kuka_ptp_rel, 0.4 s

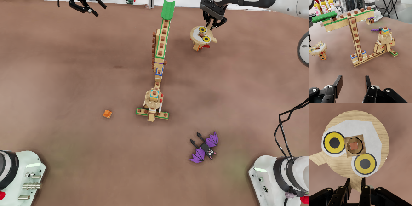R joints 11 50 6 -70 -5 119 -120, 727 -307 104, 0 1 -100, 66 75 0, 22. L joints 19 47 -43 -76 -27 98 120, 615 222 277, -40 -75 -52, -82 55 -16, 46. Camera 5 1 790, 37 -2 -93, 2 -100 3

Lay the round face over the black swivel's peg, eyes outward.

R: PTP_REL {A1 -0.05, A2 -0.24, A3 0.03, A4 -0.52, A5 -0.03, A6 0.26, A7 0.02}
R: GRIP(0.0)
L: GRIP(46.4)
